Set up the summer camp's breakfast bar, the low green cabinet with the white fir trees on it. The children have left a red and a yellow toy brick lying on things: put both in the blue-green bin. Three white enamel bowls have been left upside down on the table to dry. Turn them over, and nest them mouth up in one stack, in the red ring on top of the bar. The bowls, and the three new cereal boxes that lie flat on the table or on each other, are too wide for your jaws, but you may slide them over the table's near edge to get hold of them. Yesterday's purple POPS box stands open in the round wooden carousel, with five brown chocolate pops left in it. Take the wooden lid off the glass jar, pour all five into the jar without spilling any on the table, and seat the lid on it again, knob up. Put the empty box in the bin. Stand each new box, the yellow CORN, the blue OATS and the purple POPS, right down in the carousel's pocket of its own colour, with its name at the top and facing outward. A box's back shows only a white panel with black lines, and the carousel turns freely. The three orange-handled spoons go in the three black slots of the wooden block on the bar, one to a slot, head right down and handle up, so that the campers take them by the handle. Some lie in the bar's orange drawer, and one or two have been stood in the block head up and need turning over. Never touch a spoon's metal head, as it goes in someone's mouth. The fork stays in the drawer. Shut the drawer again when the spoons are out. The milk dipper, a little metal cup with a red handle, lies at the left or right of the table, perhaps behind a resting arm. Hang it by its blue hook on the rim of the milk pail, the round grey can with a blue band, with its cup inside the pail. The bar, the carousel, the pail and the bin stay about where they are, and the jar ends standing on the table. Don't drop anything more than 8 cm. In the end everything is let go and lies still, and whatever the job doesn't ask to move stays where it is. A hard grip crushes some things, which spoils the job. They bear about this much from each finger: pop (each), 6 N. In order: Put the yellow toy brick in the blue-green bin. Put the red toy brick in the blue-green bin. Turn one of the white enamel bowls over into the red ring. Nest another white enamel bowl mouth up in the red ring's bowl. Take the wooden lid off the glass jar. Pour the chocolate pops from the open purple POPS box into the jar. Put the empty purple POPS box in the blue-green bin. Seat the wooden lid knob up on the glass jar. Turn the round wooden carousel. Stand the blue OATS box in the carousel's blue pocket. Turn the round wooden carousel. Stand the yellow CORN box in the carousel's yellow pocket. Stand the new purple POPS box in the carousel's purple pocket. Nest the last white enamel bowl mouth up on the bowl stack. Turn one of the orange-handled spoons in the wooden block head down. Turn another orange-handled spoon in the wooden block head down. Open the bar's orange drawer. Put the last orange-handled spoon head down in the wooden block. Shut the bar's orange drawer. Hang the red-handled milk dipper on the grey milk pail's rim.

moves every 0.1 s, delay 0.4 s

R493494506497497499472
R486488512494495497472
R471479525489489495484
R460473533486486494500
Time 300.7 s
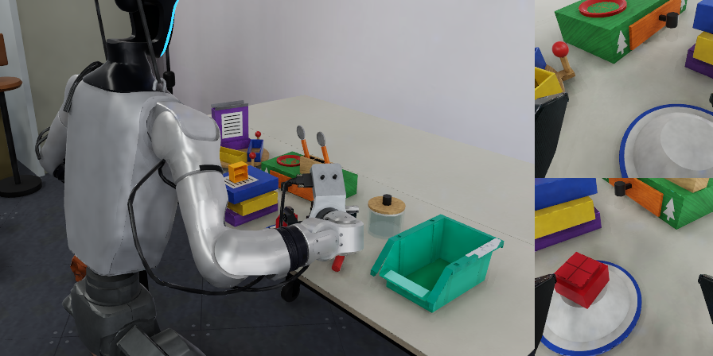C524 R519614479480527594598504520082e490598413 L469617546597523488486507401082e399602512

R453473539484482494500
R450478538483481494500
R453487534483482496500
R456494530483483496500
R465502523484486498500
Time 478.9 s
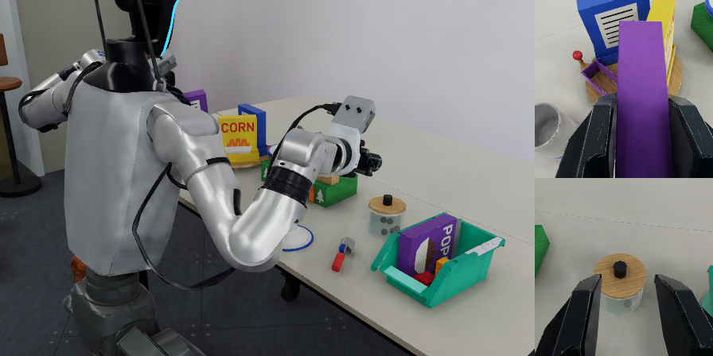C524 R544589475558537572577502437030e497593413 L457590569575550544546509412024e392580524

L511504539478467493490
L511505535481471494490
L508508529484476496490e538503514
L508514519490484498490e532511507
L510518512494491500490
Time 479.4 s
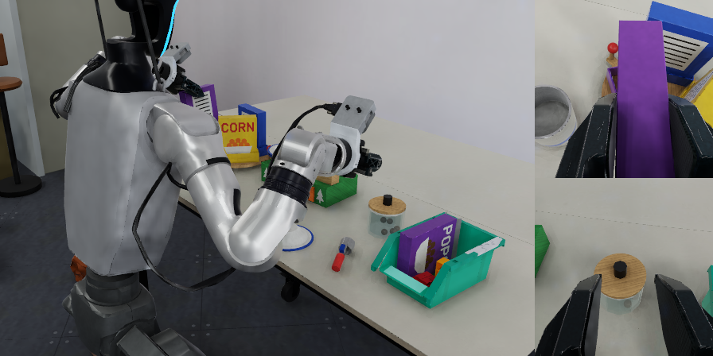C524 R544589475558537572577502437030e497593413 L462591584559558556578479441024e405580535

L502510509500494502490
L501499507502496500490
L500494505502498499490
L501493504
L501493503
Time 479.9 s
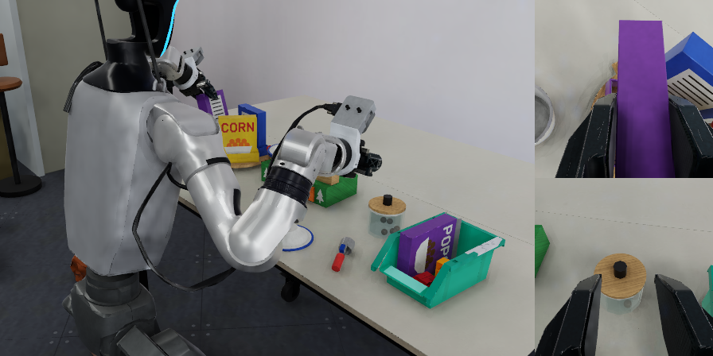C524 R544589475558537572577502437030e497593413 L467598591548566557588468463024e417581539

L500492503
L500494503
L500495502
L500497502
hold
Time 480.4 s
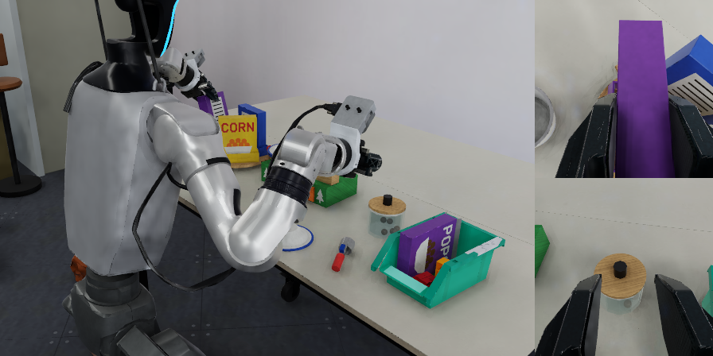C524 R544589475558537572577502437030e497593413 L467597591548566558588468464024e418582539

hold
hold
hold
L499504500502500500490
L499509501504500500490
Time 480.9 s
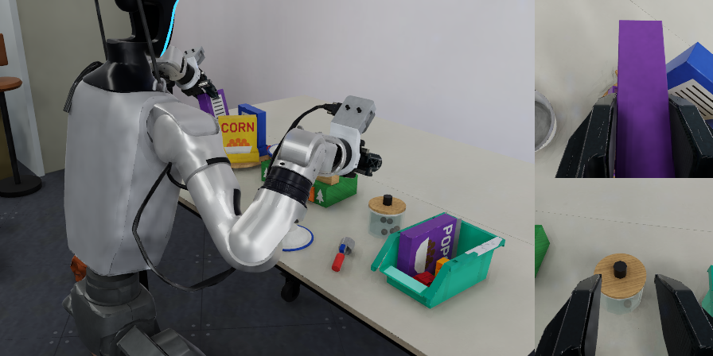C524 R544589475558537572577502437030e497593413 L467596592548565559588468464024e418582539

L499510501504500499490
L501507501
L501504502e507510497
L501504503501499499490e509509498
L499504502
L497502503
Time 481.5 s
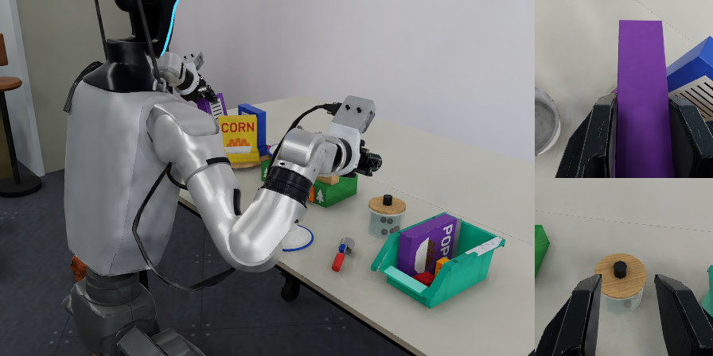C524 R544589475558537572577502437030e497593413 L466599592548563561588469463024e417584538

L498502501
L499503500
L499503500
L499503500
L499503500
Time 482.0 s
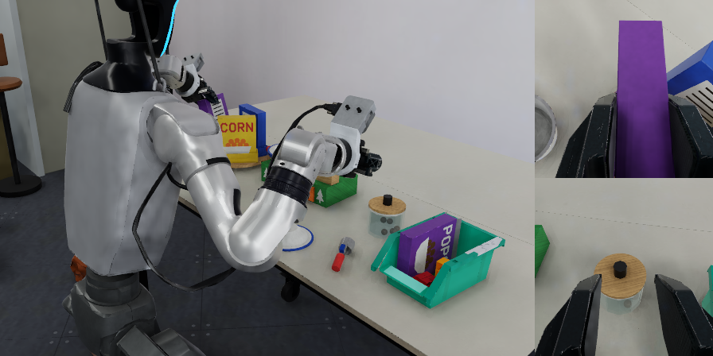C524 R544589475558537572577502437030e497593413 L467600593549561562587468463024e418586538

L499502500
L499502500
L499502500
L499502500
L499502500
L499502500
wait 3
L500501500500502501490
L501501500499503501490
L500503500500504501490
L500504500501504501490
L499504498503502500490
L499498498506500497490
L498497497507499497490
L498497497507498497490
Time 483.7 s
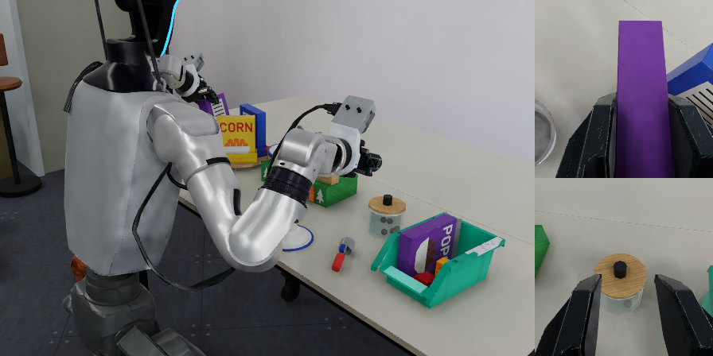C524 R544589475558537572577502437030e497593413 L467602593550563559586469460024e418586537

L499496499505500499490
L500496500503501500490
L500497501
L500497501
L500496501
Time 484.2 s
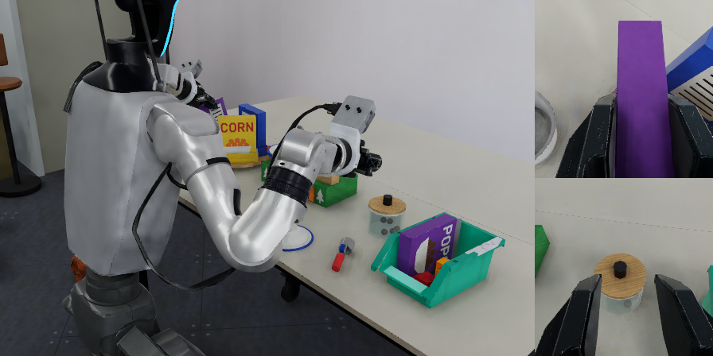C524 R544589475558537572577502437030e497593413 L467602591552557564585469458024e415589535

L500497501
L499497501
L500497501
L500497501
L500497501
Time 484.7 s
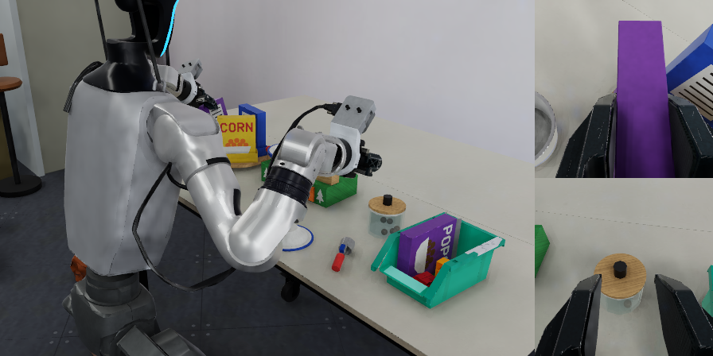C524 R544589475558537572577502437030e497593413 L467602591552557564585470457024e415589535

L500498501
L500498501
L500498501
L500498501
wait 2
L503499499502500503490
L505500497504500506490
L506501496506500509490
L508503495506500510490
L509504495506500511490
L510506494506500512490
L509506494505501512490
L509507494505501512490
